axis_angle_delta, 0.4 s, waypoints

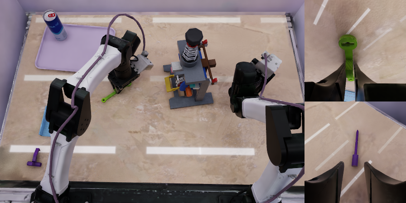R 452 -376 53, 67 -68 -32, -72 -70 -1, 36. L 407 144 15, 0 1 -100, -78 -62 0, 11. Camera 1 -10 907, 37 3 -93, 2 -100 -2

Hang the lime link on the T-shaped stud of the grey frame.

right position: 0.0 0.0 0.0; rotation: -0.16 -0.89 -0.43 0.1; gripper: 3.6
left position: -0.2 0.0 3.0; rotation: 0.03 -0.99 -0.11 0.4; gripper: 0.0
